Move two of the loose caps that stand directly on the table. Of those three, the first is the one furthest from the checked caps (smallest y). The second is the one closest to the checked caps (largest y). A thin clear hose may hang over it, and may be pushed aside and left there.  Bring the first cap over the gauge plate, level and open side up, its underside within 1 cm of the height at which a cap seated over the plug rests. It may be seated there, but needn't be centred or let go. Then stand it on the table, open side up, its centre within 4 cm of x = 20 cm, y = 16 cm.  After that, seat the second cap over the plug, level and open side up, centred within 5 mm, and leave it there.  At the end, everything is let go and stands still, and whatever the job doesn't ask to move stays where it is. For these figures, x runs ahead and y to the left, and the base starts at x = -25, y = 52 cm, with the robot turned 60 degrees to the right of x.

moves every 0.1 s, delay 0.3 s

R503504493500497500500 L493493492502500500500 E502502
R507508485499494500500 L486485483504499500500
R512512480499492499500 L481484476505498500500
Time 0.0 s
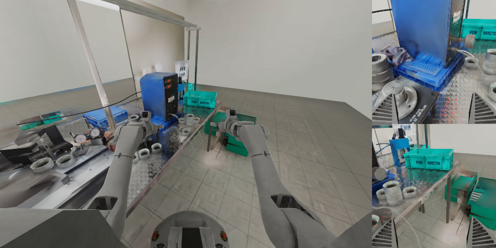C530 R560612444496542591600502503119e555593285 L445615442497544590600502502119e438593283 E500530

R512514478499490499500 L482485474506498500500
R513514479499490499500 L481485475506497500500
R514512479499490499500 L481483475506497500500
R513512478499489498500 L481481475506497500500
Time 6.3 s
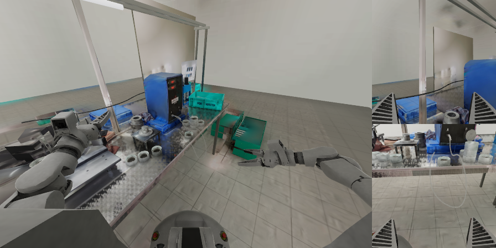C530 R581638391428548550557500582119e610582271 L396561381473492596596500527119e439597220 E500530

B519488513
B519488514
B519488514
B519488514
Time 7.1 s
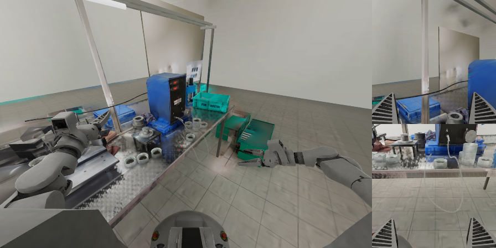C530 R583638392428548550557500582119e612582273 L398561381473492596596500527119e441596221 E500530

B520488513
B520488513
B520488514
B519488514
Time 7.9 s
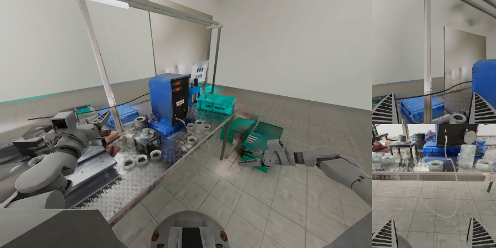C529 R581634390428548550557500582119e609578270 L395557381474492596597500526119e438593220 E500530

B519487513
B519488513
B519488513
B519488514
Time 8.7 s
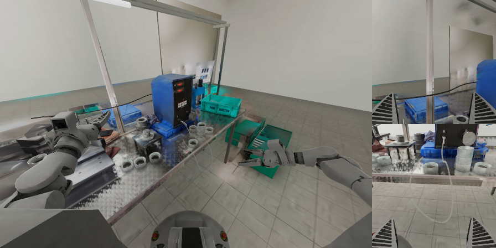C530 R582638391428548550557500582119e610582271 L396561381474492596596500526119e439597220 E500530

B519487514
B519488514
B519488513
B519488513
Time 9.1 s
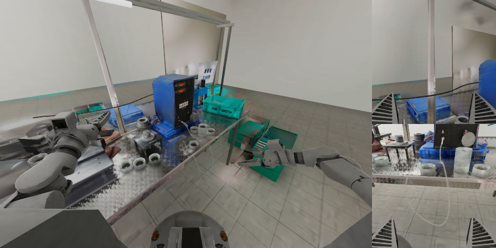C530 R581636393428548550557500582119e609580273 L395559382473492596596500527119e438594221 E500530

B519488513
B519487514
B519487514
B519487514
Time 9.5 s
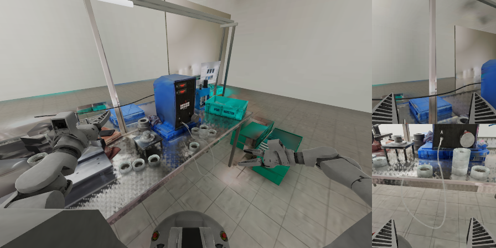C530 R584636394427548549556500583119e614580274 L398559381472492596596500528119e443595221 E500530

B519487514
B519487514
B519487514
B519487513
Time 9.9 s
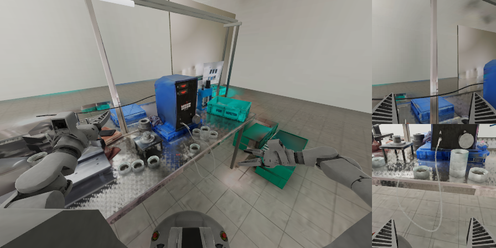C530 R583637390428548550558500582119e610581270 L397560381474492596597500526119e439596220 E500530

B519487513
B519488513
B519488514
B519488514
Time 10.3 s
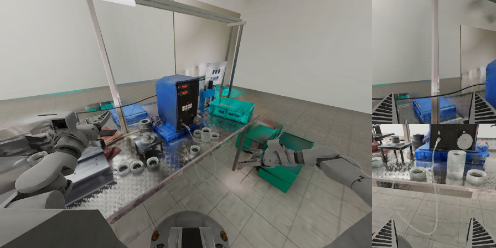C530 R580640392429548551558500581119e607584271 L394563384475491596597500525119e435599223 E500530

B518487514
B518487514
B518487513
B518487513
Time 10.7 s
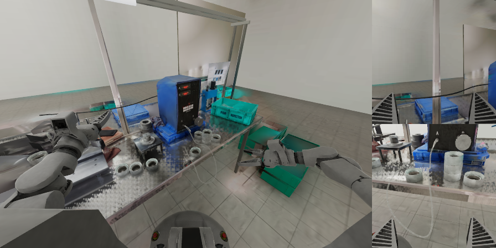C530 R580638390429548551558500581119e607582269 L394561382475491596597500525119e435597221 E500530

B519487513
B519488514
B519488514
B519488514
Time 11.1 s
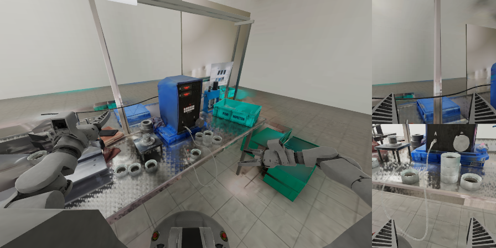C530 R584639393427548549556500583119e614583273 L399562380472491596596500528119e444598220 E500530

B519487514
B519487514
B518487513
B518487513
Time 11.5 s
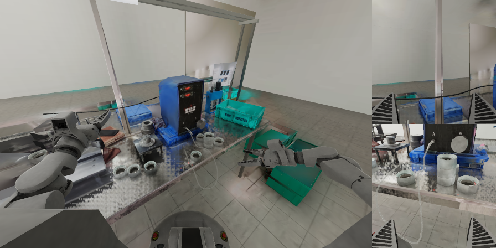C531 R578644390428548549557500582119e607588270 L393567378473491596596500527119e437602218 E500530

B518487514
B518487514
B519487514
B519487514
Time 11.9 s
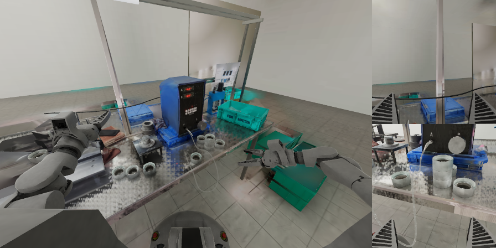C531 R581641388428548551558500582119e609584268 L396563380474491596597500526119e437599219 E500530

B519487513
B519487513
B518487513
B518488514
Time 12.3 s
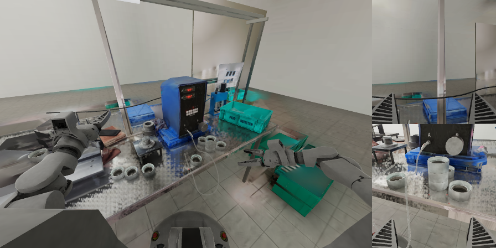C529 R583636395427548548555500583119e614580275 L397559381472491596596500528119e444595221 E500530

B518488514
B518488514
B519487514
B519487514
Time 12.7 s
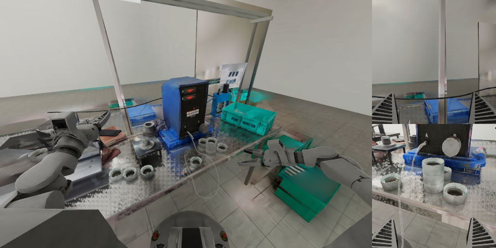C530 R583639393428548549556500583119e613583273 L398561381473491596596500527119e442597221 E500530

B519487514
B519487513
B518487513
B518487514
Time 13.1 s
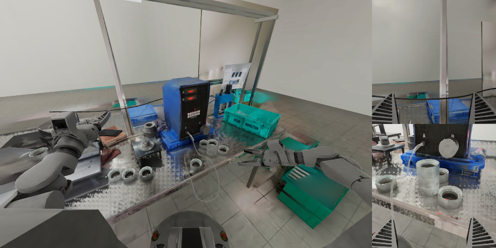C530 R585639393428548551558500581119e612583272 L399562384475491596597500525119e441598223 E500530

B518487514
B518487514
B518487514
B518487513
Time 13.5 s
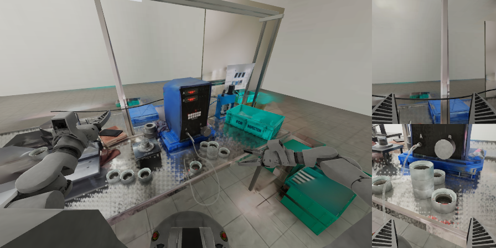C530 R581635394428548550557500582119e609579274 L395558384474491596596500526119e438594223 E500530

B518488513
B519488513
B519488514
B515491510
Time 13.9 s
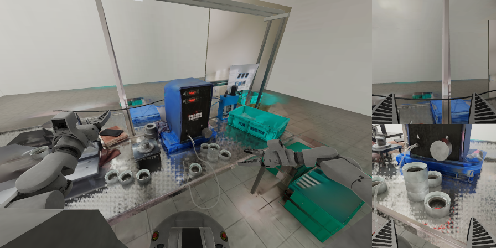C530 R577634391428548550557500582119e606578271 L392557380473491596596500527119e435593219 E500530

B511493506
B507496503
hold
hold
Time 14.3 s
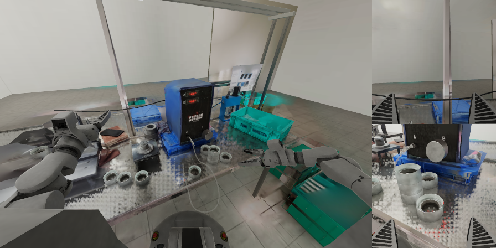C530 R582638391428548551558500582119e609582270 L396561382475491596597500526119e437597221 E500530

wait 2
R490504504
R481508507
R471514510
R469516512
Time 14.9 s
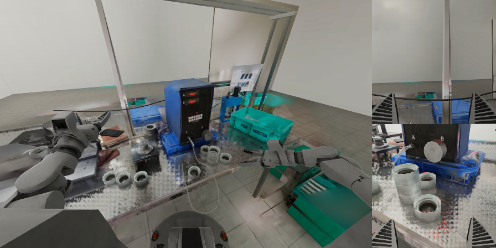C529 R580635391429548552559500581119e607579270 L396557384476491597597500525119e436593222 E500530

R477510509e495503504
R482509509e496501505
R486509511
R485508511
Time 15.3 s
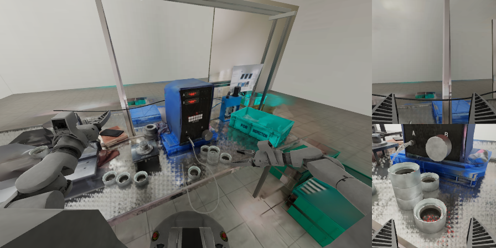C529 R570640395429548551559501581119e603581273 L396557384476491597597500525119e436593222 E500530

R486507510
R488506508
R490505506
R492504505
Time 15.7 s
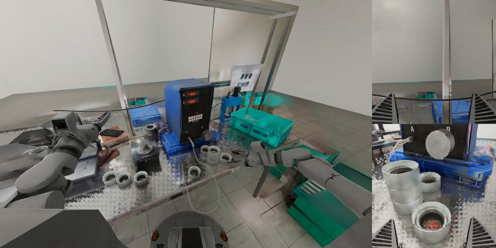C529 R566643399429548551559500581119e601581275 L396557384476491597597500525119e436593222 E500530

R494504504
R494503503
R494504503
R493505503
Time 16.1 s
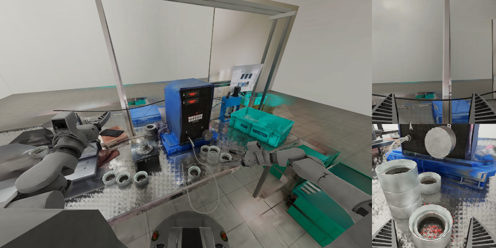C529 R563645401429548552559500581119e599582278 L396557384476491597597500525119e436593222 E500530

R494504503
R496502502
R498501501
R498501500
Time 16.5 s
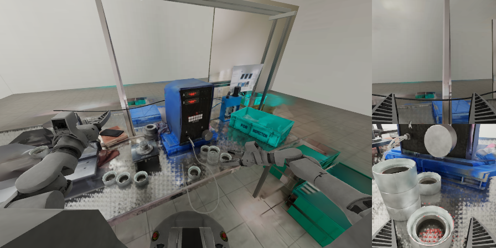C529 R561646402429548552559500581119e597582279 L396557384476491597597500525119e436593222 E500530

R498502499
R498502499
R498502499
R498502499
R498502499
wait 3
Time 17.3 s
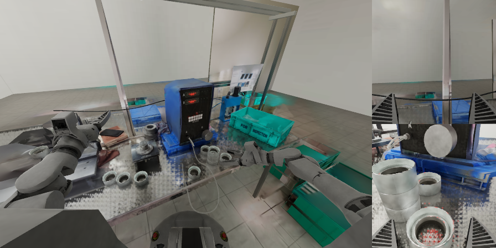C529 R561646402429548552559500581119e597582279 L396557384476491597597500525119e436593222 E500530

R500500500500500499460
R500500500500500499460
R500501499500500500460
R501503498499500500475
R502503498499500500475
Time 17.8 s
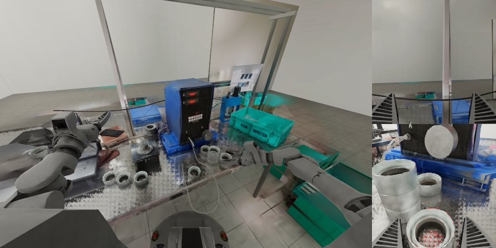C529 R560645403429548552559499581080e597582279 L396557384476491597597500525119e436593222 E500530

R502503498499500500475
R503495498
R504487497
R507469497
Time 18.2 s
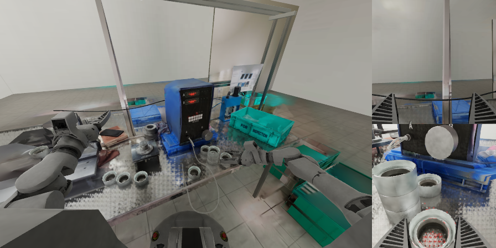C529 R561645403429548552559499581080e598582279 L396557384476491597597500525119e436593222 E500530

R510456496
R512448495
R513446494
R503446491499501499490
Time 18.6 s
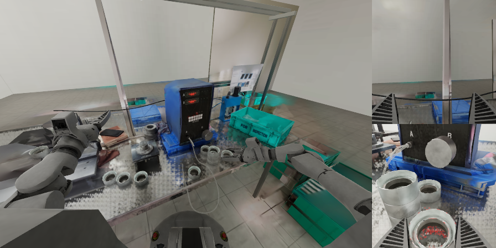C529 R563631402429548552559499581080e604579275 L396557384476491597597500525119e436593222 E500530

R493446489
R478468487499501500490
R470488488499502500490
R464497487499503500490
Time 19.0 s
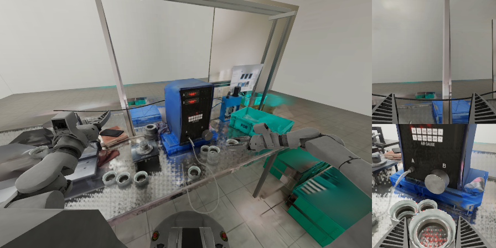C529 R563610400430548553560499580080e611575270 L396557384476491597597500525119e436593222 E500530

R475497491
R474499490499501501490
R469499492499502501490
R462499489500502501490
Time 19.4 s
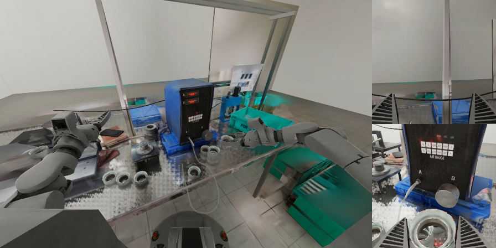C529 R552608396432549555563499578080e611576266 L396557384476491597597500525119e436593222 E500530

R473500492
R472501491499501501490
R468501492499503500490
R461500489
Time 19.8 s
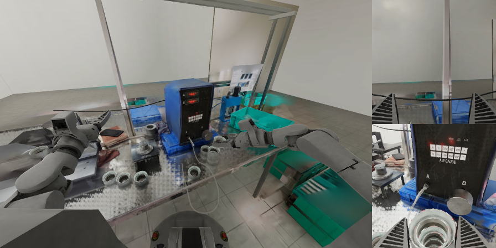C529 R540607394434548558565499576080e608580264 L396557384476491597597500525119e436593222 E500530

R472499491499501501490
R473498492500502501490
R468498492
R461499489499502501490
